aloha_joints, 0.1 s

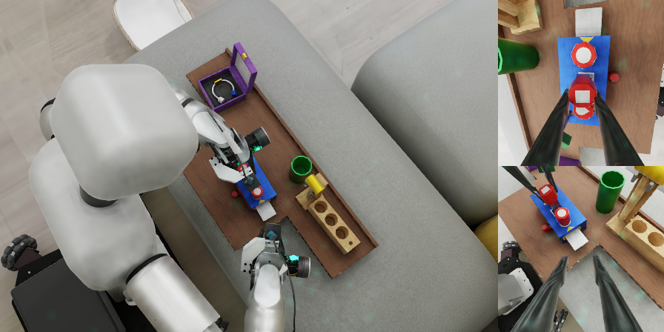R joints -64 -85 93 -34 64 1 9, 227 -165 165, 46 61 -64, 79 -61 -1, 28. L joints -63 18 -69 -1 -46 -21 72, 258 -23 132, 15 -34 -93, -99 2 -16, 26. Camera 101 -280 1145, 16 26 -95, 85 -53 0
[-1.100, 0.315, -1.202, -0.020, -0.811, -0.370, 1.257, 0.63, -1.119, -1.490, 1.623, -0.597, 1.114, 0.020, 0.149, 0.68]

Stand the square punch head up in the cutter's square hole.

[-1.117, 0.324, -1.242, -0.017, -0.823, -0.353, 1.222, 0.00, -1.119, -1.496, 1.623, -0.599, 1.102, 0.018, 0.152, 0.71]
